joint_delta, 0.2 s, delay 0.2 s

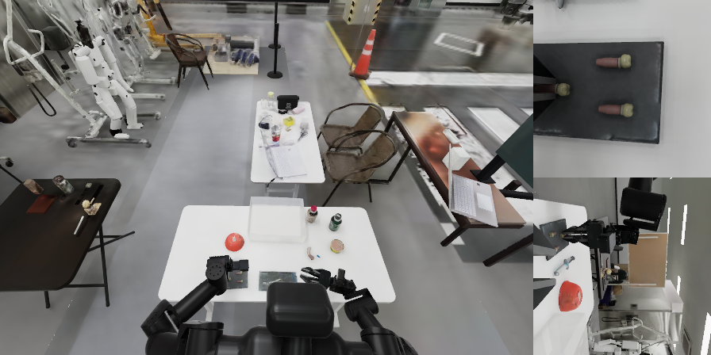R joints 1 -34 30 -81 -34 -28 55, 365 -101 148, 27 96 3, 96 -27 1, 23. L joints -12 45 -42 -106 -41 49 -79, 364 285 21, 0 0 -100, -99 -15 0, 8. Camera -51 77 1263, 68 1 -74, 4 -100 2

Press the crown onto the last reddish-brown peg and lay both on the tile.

R500500500500500500500501 L500503500495499501498492
